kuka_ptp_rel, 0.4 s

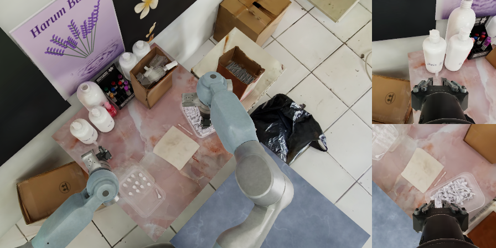R joints -127 -35 65 61 41 -15 -66, 491 -514 74, -7 6 -100, 91 -42 -9, 21. L joints 2 -89 44 -79 -102 14 -85, 592 -103 54, 64 5 -77, 8 -100 0, 25. Camera 213 -298 1233, 26 -13 -96, -44 -90 0

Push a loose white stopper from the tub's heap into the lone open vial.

R: PTP_REL {A1 -1.15, A2 -1.73, A3 -0.11, A4 -2.13, A5 -0.23, A6 1.41, A7 -1.30}
R: GRIP(20.4)
L: PTP_REL {A1 -2.89, A2 0.43, A3 3.97, A4 1.66, A5 -3.22, A6 -2.79, A7 2.14}
